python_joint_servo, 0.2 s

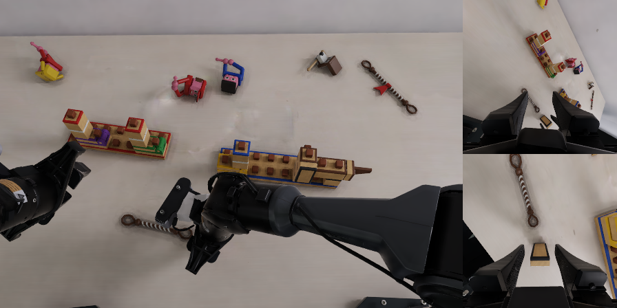R joints 56 110 -68 -2 43 4, 174 41 53, 10 15 -98, 87 -49 1, 57. L joints -13 52 -35 -3 45 -57, 220 251 196, 56 -13 -82, 57 -65 49, 46. Camera -4 8 698, 47 -1 -88, -2 -100 0
right.servo_j([0.970, 1.923, -1.184, -0.028, 0.749, 0.073])
right.gripper.move(0.057)
left.servo_j([-0.225, 0.912, -0.614, -0.051, 0.780, -0.995])
left.gripper.move(0.046)

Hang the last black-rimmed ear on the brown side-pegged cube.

right.servo_j([0.968, 1.950, -1.173, -0.031, 0.718, 0.071])
right.gripper.move(0.058)
left.gripper.move(0.047)
